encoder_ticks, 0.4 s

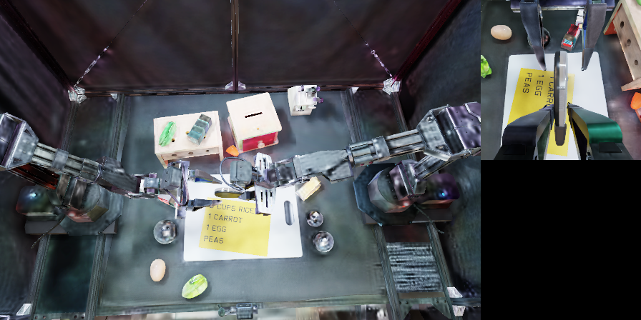R joints 5 -1 19 -8 36 13, -31 -1 185, 3 58 -82, 100 -4 0, 13. L joints -5 -8 62 -4 -43 3, -24 62 183, -4 -98 -19, 100 -5 0, 46. Camera -274 16 972, 40 -2 -92, -3 -100 1
2108,2039,2259,1956,2460,2195,13,1989,1956,2751,1997,1554,2083,46

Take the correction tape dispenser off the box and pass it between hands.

2108,2039,2259,1956,2460,2195,0,1988,1994,2721,2005,1542,2076,45
